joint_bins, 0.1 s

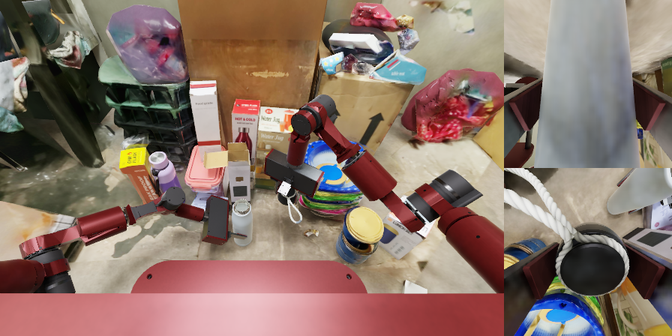R joints 160 -90 -138 -64 49 114 -100, 522 -120 292, 0 0 -100, 55 83 0, 61. L joints -115 -83 153 -60 -90 36 -98, 503 28 105, 2 -84 -55, 100 2 1, 73. Torso joints 37. Base. Camera 91 -2 928, 65 -1 -76, 0 -100 1

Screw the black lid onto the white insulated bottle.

131 119 133 134 123 132 119 54 128 128 128 128 128 128 128 88 128 128 128 128
